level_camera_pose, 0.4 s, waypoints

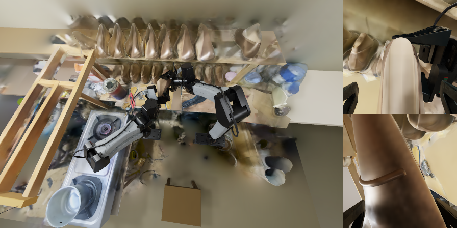R -74 546 410, -92 31 25, 25 94 -23, 80. L -91 531 332, 20 18 96, 92 -38 -12, 97. Camera 718, -4 95 31, 100 4 0
R481637352408531525525594477080 L477633333520518596592462488097

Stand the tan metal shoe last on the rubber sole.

R481637352408531525525594477040 L478633333521519596592463488098
